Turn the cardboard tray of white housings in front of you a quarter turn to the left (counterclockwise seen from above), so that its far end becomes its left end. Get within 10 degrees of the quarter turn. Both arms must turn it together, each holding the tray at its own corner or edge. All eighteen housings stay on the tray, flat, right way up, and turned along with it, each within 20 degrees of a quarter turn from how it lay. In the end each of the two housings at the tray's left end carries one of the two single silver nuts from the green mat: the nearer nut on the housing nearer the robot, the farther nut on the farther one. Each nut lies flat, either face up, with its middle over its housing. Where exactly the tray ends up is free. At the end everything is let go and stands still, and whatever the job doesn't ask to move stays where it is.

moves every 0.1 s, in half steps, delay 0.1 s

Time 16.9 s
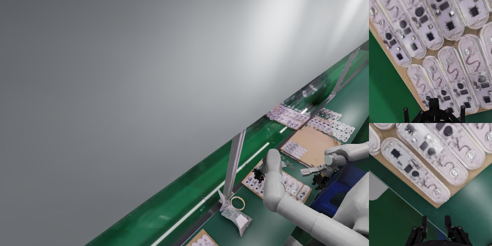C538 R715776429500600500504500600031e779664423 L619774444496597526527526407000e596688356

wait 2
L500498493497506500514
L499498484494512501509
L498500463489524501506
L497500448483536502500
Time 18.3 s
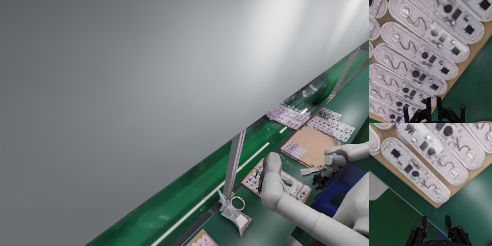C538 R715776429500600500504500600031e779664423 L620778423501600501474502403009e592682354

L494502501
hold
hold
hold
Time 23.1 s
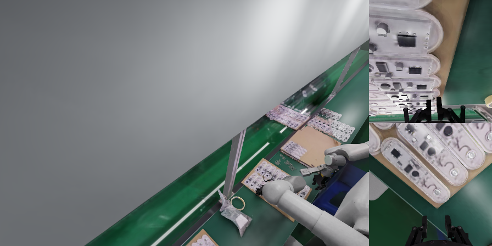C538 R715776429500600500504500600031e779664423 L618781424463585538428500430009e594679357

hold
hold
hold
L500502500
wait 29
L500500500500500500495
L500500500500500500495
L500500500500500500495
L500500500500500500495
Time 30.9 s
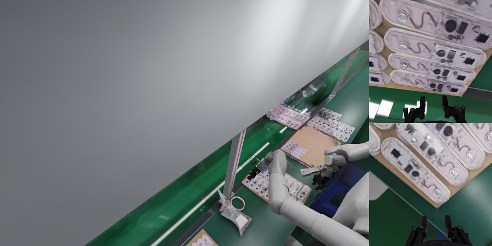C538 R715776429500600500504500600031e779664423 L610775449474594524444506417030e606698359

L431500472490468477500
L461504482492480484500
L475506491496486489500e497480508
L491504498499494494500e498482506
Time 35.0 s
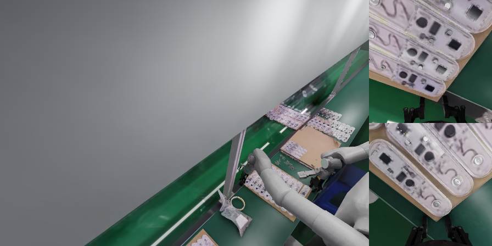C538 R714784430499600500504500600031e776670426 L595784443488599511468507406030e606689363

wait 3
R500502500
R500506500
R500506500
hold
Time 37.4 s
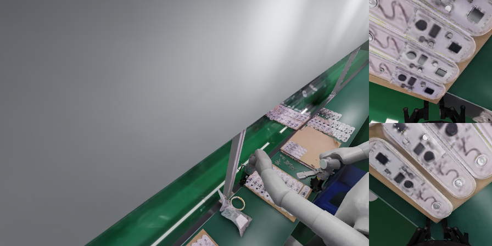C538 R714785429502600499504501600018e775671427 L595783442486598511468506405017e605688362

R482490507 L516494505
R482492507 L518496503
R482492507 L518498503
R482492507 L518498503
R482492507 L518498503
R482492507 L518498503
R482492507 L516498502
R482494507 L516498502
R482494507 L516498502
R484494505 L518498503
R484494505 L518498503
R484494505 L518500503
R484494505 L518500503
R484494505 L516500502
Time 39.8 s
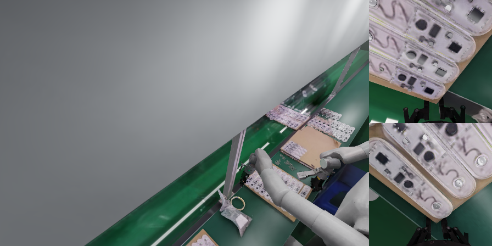C538 R714784429502600499503501600018e776671427 L595782442486598510469506405016e603687361

R498494516502490504490 L524498473499492492490
R501496521502486504490 L529500459497490485504
R503496525502482504490 L532502449495486476500
R498496529499480504490 L532502439497482478500
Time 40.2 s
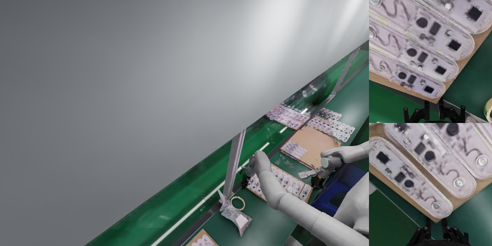C538 R717784432502600500494500600018e777669426 L597783435492599508477506403015e596686357

R497496530499478504490 L534500433498480483500
R494496521502486504490 L528498456499490489500
R488496519502486504490 L528496456500490493500
R486496522500478503490 L531494443501482496500e461480462
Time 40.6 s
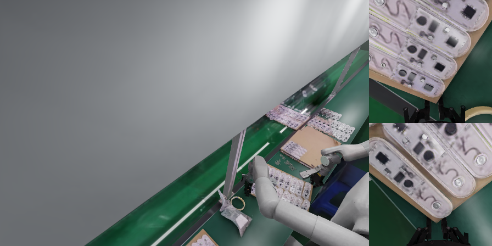C538 R719783437502600500482500598017e777668425 L599784423499600506491505401014e587686348

R485496516499484504490 L528496454501486496500e471478472
R476496515499482504490 L525494451501488498500
R474496521499476504490 L529496439502482497500
R474498518499480504504 L528496444501484496500
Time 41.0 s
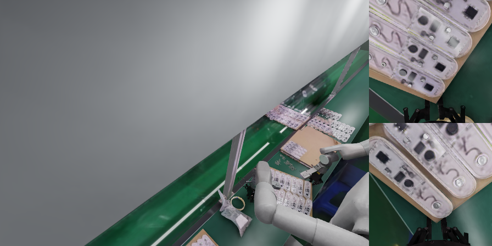C538 R718783441502600500469500595016e777668426 L602783412498600506504506400014e581683341

R468498518499480504500 L530496445501484496500
R463498522499476504500 L530496438501480496500
R461496521499476504500 L531498440501482496500
R455496523499476504500 L531496440501480496500
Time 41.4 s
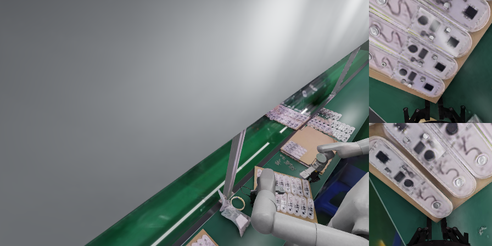C538 R716784446502600501455501589016e775671428 L605784400497600506519506402014e575684332

R448496525499472504500 L532494436502476494500
R450496519498476506500 L530496445502480494500
R441496521498474506500 L531496446502480494500
R433496524498470503500 L535494441502474494500
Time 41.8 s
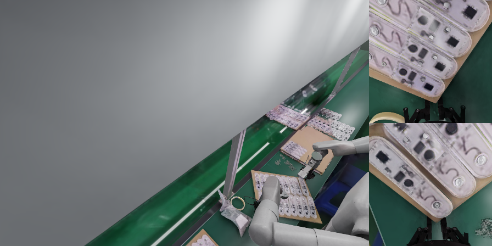C538 R710783451502600501440501580016e771674431 L608784387497600505536506407013e572686323

R439496517499476504500 L529494452502480497500
R435496518499476504500 L532494459504482495500
R430498522498470503500 L537494455504476495500
R427498520496472505500 L534496458504476495500
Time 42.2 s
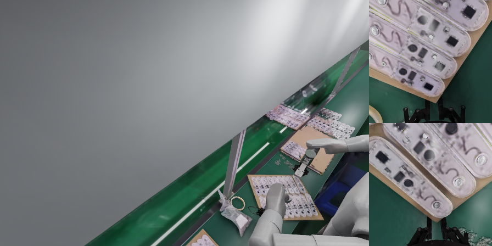C538 R700783458502600502426500568016e765678434 L612784376497600505552506415013e571690315

R435498513496476505500 L534496468504482495500
R445498506496480502500e465524513 L519490485504488501500e490452523
R450500502496484502500 L512488494506490502500e494464518
R458502498498488503500 L512490501504492501500
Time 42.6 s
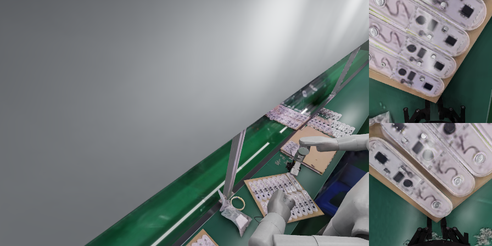C538 R691783463501600502417500556015e757682438 L618784368498600504565504424013e570688313

R467502497496488502500 L515492504506494499500
R466500499496488502500 L514494505506494499500
R463500499496488502500 L516494502506492499500
R462500496498488503500 L515494504506492499500
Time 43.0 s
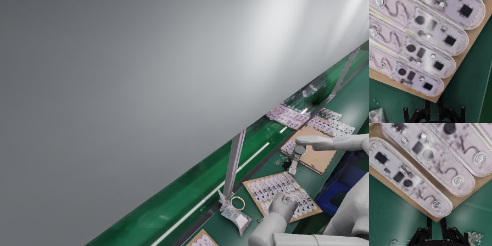C538 R686783466501600502413500550015e753684439 L620784366498600505570505428013e570687314

R465500496496488502500 L515494504504492498500
R465502496496488502500e469494514 L516494505504490498500e501498508
R463500499498488503500e466492514 L514494508506490499500e501498508
R462498504499488502500 L515494509507492500500
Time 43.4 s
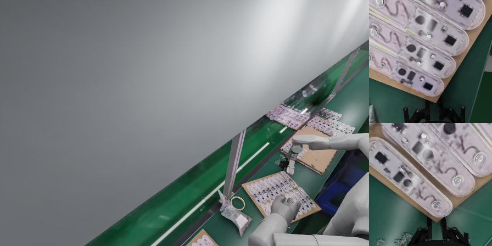C538 R682783467501600501410500544015e749685441 L622784363498600504574504433013e570687314

R459498504496488502500 L517492511506490502500
R458500503496486502500 L522494507504488498500e503494520
R456500504497484500500 L523494510506488499500e501480531
R452500506497482500500 L517492513506486502500
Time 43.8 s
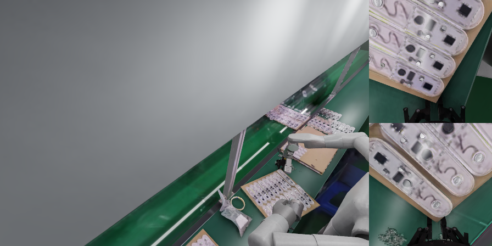C538 R675783471501600501407500535015e742685443 L626784362498600504580504440012e571689316

R448502508496482502500 L521492516506484502500
R443504515496478502500e439494511 L529496518504480501500e510488546
R440504519497476500500e429494511 L535496520504478501500e514486554
R453498509499486502500 L513494523508488503500
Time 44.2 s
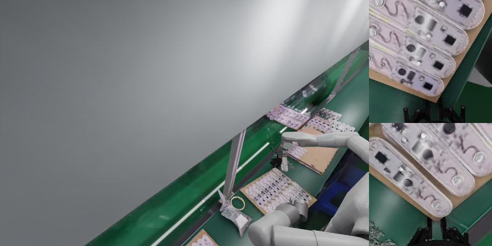C538 R667784476501600501403501522015e733685445 L633784361498600503587503451012e572688322

R456500509499488502500 L512496524506490502500
R461506508497484500500 L518496526506486502500
R460504510499484502500 L521498526506486502500
R473504502499490502500 L511496521504492501500e509490527
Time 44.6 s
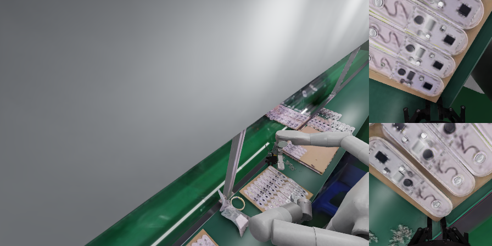C538 R660783480501600501401501513015e724686445 L637784363497600504591505459012e574688328

R477502500497494500500 L509496522504494501500e508484529
R476502502497492500500e469490501 L505496524505492504500
R476502502499492502500e470488500 L503496522505492504500
R480500500499494502500 L501496521504494501500
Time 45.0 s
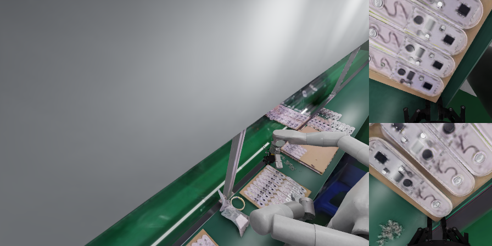C538 R657784483501600501400501507014e718685445 L640784364496600503593505464012e576687333

R485500496 L500496520e507484518
R486500495497496500500 L501498518504496501500e507480523
R484500495497494500500 L500496520505496504500
R486502495 L497498518
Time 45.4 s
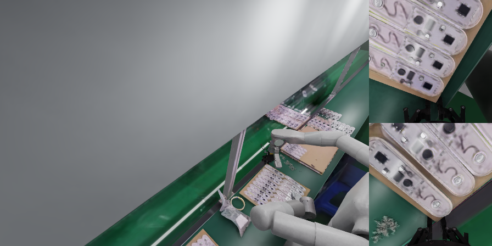C538 R656784484501600501400501505014e716685445 L642784365497600504594504466012e577686335

R491504495 L493500515
R494504495499500502517 L493500512503498502519
R495502496499500502517 L493498510503498502519e501484508
R498502496497500500513 L494498505502500501514e501484508
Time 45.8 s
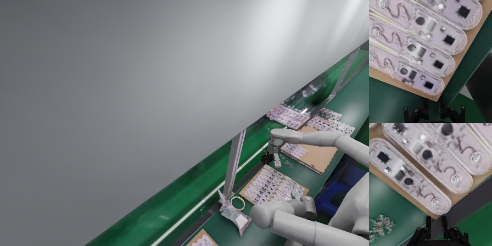C538 R654784484500600501400500504018e714685444 L642784366496600504594505468017e578686337

Re494492501 L496500499
Re496492502
hold
hold
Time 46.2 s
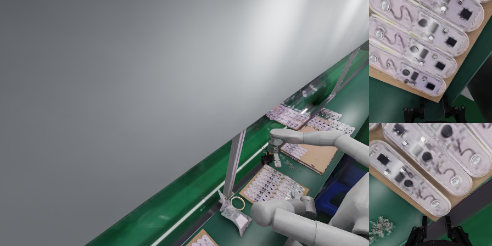C538 R654784484500600500400500503030e713684444 L641784366495600505595506468030e578684338

hold
hold
hold
hold
R500490503 L498490499
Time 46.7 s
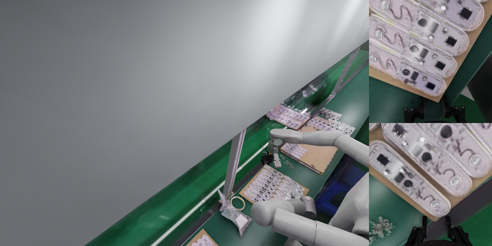C538 R654784484500600500400500503030e713684445 L641784366495600505594506468030e578684338

R500478503 L498480499
R500456503 L500458500
R500438503 L499440502
R498436503 L498438506e497438508
